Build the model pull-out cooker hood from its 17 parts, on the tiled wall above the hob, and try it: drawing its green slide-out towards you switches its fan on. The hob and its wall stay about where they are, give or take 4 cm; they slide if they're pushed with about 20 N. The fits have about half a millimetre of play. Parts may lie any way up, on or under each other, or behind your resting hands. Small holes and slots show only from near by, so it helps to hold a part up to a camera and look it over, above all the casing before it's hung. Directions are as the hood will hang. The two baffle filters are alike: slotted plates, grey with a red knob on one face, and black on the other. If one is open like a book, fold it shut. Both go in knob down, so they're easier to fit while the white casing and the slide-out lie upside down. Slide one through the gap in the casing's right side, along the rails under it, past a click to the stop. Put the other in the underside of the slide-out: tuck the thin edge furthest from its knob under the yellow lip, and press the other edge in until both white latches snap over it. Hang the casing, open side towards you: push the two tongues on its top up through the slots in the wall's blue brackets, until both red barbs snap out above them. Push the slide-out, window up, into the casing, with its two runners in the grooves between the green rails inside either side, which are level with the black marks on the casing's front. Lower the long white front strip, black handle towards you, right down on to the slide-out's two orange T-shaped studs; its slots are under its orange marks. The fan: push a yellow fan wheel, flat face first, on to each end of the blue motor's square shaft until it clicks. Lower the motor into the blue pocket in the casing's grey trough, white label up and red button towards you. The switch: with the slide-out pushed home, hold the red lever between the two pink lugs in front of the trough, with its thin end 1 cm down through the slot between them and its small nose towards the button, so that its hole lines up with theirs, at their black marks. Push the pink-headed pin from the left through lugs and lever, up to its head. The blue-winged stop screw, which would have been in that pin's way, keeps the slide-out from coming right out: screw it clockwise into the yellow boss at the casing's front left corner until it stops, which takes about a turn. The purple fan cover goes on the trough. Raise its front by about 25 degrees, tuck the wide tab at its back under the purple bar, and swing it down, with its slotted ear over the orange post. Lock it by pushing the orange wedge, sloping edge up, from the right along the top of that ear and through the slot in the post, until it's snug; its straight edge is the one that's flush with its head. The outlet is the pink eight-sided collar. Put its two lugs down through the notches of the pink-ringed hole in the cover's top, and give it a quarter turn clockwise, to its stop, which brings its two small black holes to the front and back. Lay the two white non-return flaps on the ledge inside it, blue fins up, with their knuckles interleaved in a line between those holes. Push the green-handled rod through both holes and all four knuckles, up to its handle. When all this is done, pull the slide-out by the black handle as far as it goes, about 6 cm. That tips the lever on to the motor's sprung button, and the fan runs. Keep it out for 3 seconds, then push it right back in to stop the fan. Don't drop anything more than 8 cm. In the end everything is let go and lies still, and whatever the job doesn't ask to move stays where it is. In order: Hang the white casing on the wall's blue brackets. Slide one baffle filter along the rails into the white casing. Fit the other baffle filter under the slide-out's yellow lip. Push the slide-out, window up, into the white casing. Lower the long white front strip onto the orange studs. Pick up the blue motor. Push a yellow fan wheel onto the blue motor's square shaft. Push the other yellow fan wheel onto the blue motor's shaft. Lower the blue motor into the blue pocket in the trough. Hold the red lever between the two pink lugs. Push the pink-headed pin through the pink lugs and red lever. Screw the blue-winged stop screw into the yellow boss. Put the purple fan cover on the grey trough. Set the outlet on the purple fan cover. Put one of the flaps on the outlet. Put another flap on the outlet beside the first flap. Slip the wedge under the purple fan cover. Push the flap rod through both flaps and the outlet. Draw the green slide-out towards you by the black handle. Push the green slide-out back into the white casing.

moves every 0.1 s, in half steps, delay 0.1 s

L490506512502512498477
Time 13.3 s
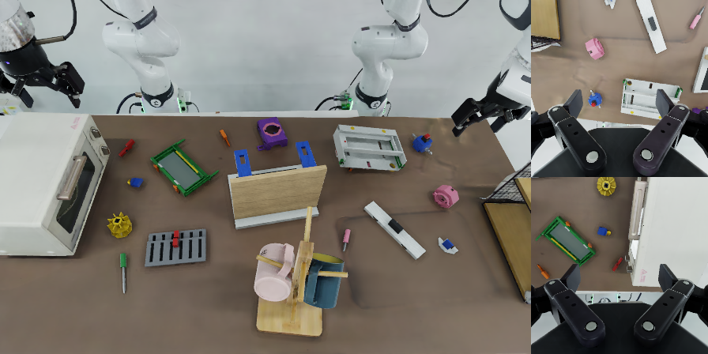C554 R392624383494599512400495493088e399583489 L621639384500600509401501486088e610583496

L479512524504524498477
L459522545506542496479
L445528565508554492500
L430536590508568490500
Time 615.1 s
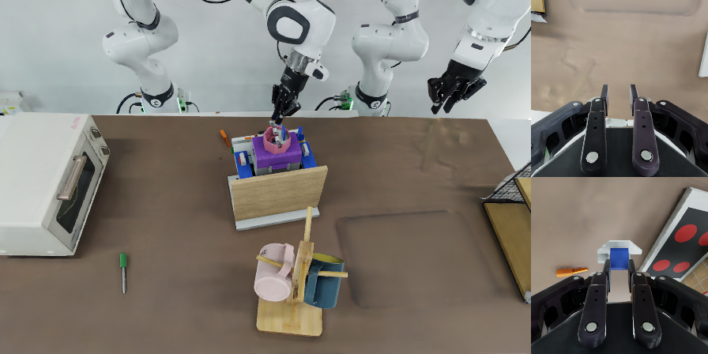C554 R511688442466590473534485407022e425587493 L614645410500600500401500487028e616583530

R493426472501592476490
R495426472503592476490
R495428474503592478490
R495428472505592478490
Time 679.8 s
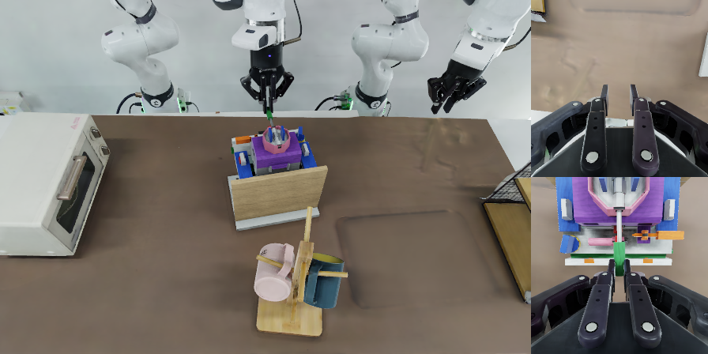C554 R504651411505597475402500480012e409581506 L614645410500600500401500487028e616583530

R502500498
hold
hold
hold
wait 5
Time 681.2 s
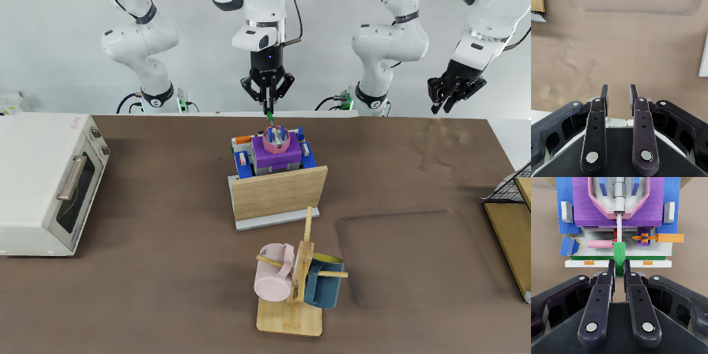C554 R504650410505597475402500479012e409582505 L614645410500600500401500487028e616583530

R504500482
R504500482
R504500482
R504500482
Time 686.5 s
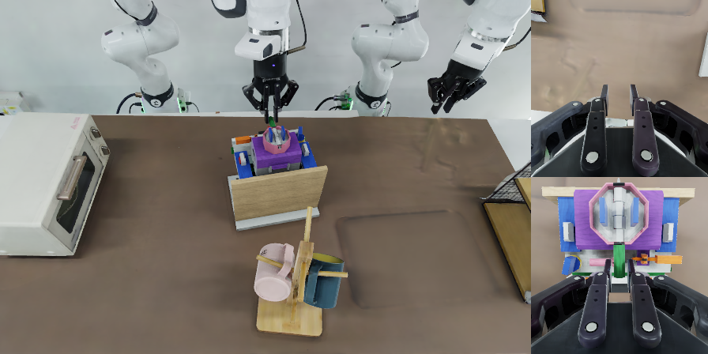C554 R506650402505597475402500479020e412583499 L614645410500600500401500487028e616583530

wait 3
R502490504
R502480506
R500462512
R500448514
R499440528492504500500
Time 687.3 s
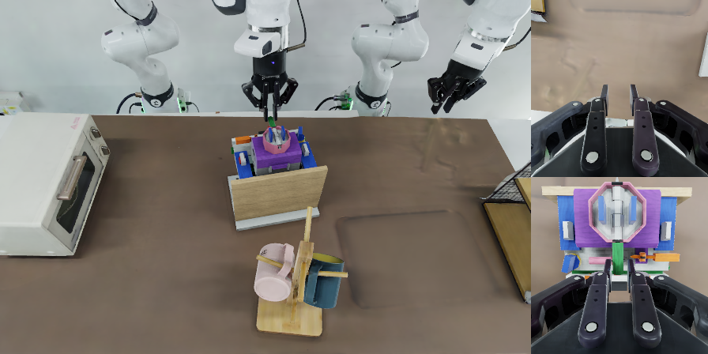C554 R505647403504597474402499479020e411582501 L614645410500600500401500487028e616583530

R497438542484508502500
R490476566466512501500
R480514582452514503500
R474564595440508499500
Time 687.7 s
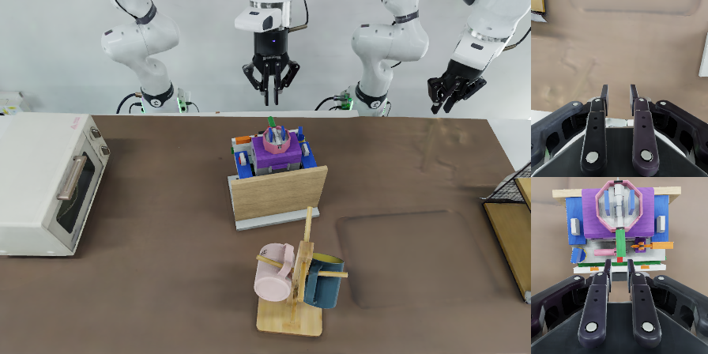C554 R505641411502593464401497485020e408582509 L614645410500600500401500487028e616583530

R468596603436502495500
R462610591442492489540
R460608577450486485540
R467596545462484485540
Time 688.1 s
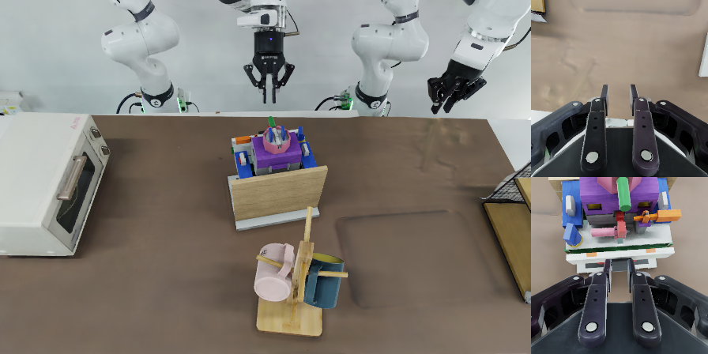C554 R504655424504581442401496487028e402583524 L614645410500600500401500487028e616583530

R478584521472484487533
R494562490482486490520
R509544470488490492507
R517518470492492494500
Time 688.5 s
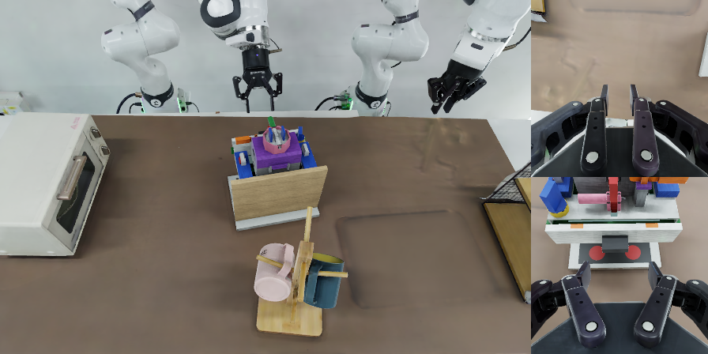C554 R499671428511573432402498482068e400585534 L614645410500600500401500487028e616583530

R522502481496494496500
R528496493498494496500
R530492499498492496500
R530490499498492496500
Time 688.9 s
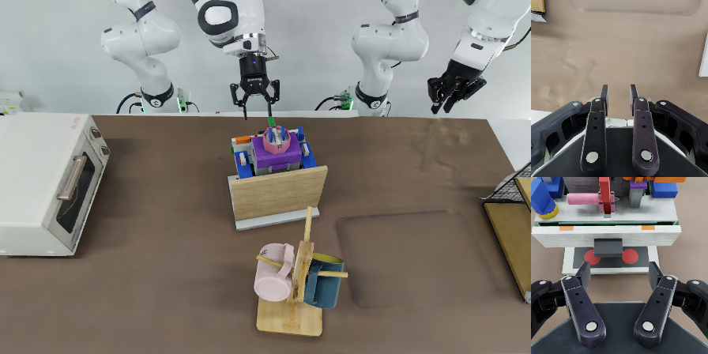C554 R497673425511572431402498482068e403585534 L614645410500600500401500487028e616583530

R530490497498494496500
R526492497500496496500
R520496496
R514500498
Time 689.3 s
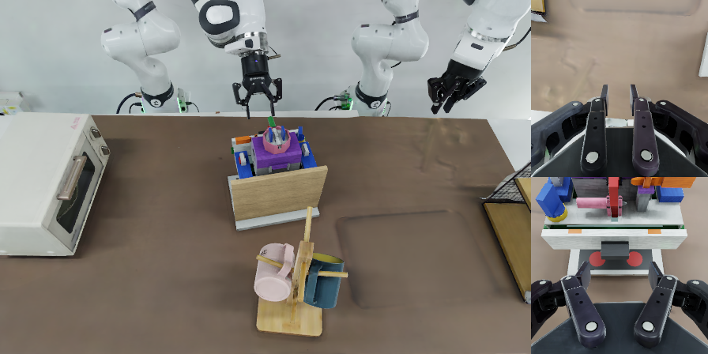C554 R500672425514571431402500480068e403585533 L614645410500600500401500487028e616583530

R506502498
hold
hold
R496498500
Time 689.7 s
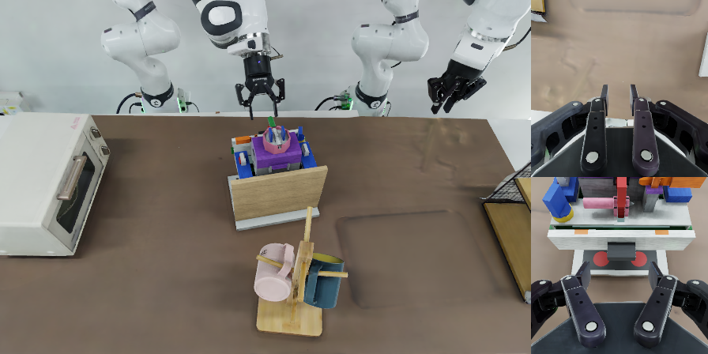C554 R502672425515571431402500479068e404584532 L614645410500600500401500487028e616583530

R496496500
R496496500
R496496500
R496498502
R496498502
R498498502
R498508492
R500520482
R501528474
R503536470
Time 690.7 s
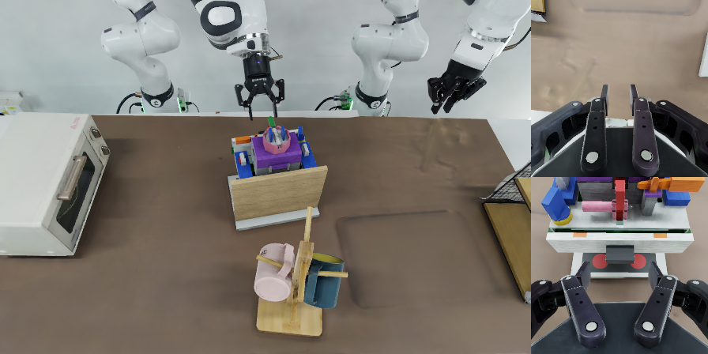C554 R501672424515570430402500479068e404584531 L614645410500600500401500487028e616583530

R507540472
R513538476
R515532478
R516526480
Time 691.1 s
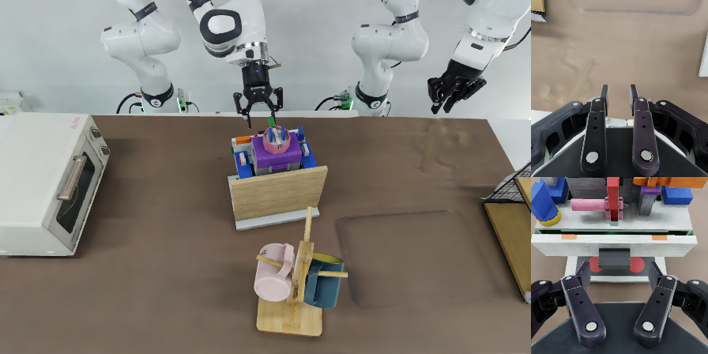C554 R501676420514570430402499479068e407584528 L614645410500600500401500487028e616583530

R516518484
R514512490
R512508494
R510506496
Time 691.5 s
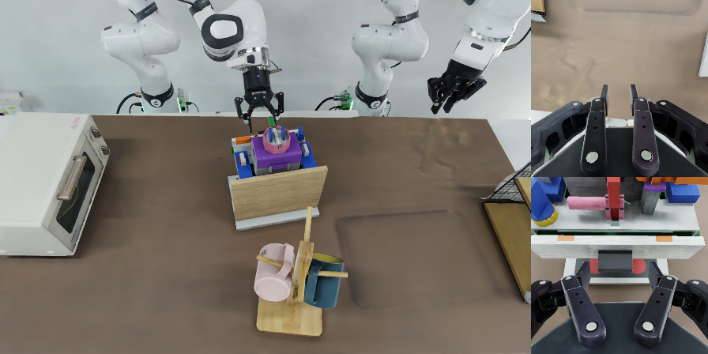C554 R501679418514570431402499479068e409583525 L614645410500600500401500487028e616583530

R510504496
R510504496
R508504496
R506504496
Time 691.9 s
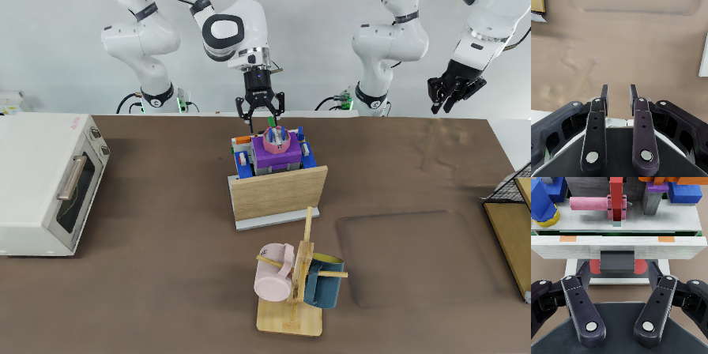C554 R502679418514571431402500479068e410583525 L614645410500600500401500487028e616583530

R504504496
hold
hold
hold
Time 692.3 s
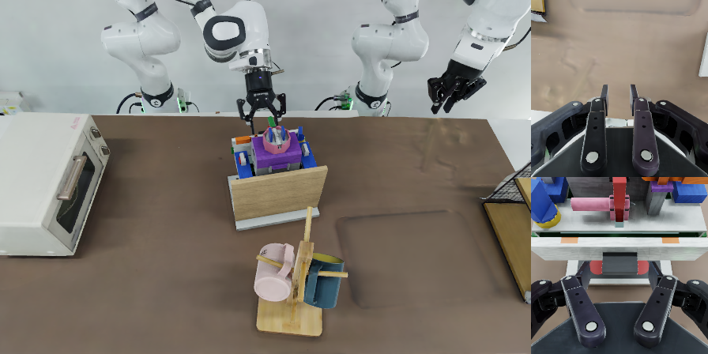C554 R503679418515571431402500480068e410583524 L614645410500600500401500487028e616583530

hold
hold
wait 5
R496498502500500500460
R496498502500500500460
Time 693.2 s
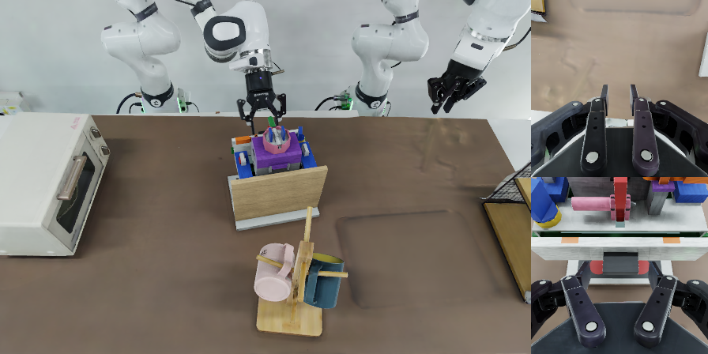C554 R503679418515571431402500479067e411583523 L614645410500600500401500487028e616583530

R496498502500500500460
R496498502500500500460
R498498502500500500460
R498498502500500500460
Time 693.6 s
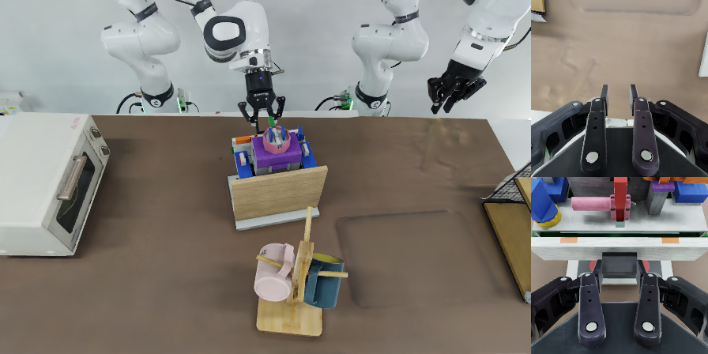C554 R503679418515571431402500479040e410583523 L614645410500600500401500487028e616583530

R496498502500500500460
hold
hold
hold
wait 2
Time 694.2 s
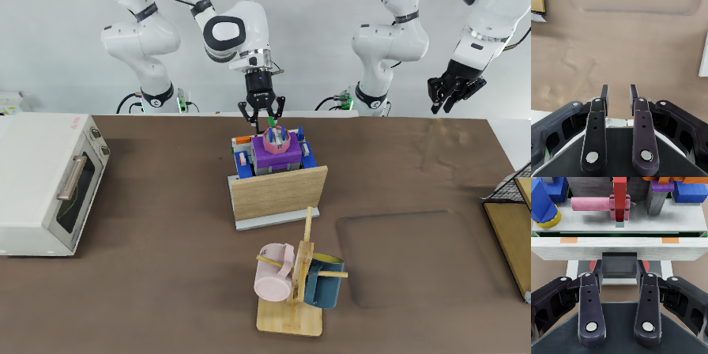C554 R503679418515571431402500480040e410583523 L614645410500600500401500487028e616583530

hold
hold
hold
hold
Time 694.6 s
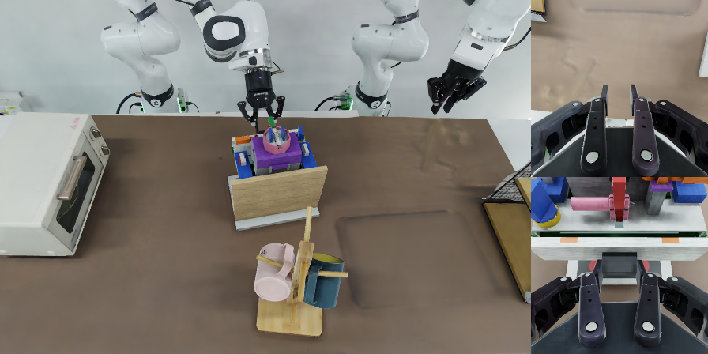C554 R503679418515571431402500479040e410583524 L614645410500600500401500487028e616583530

hold
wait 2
R500500502
R500500504
R500500508
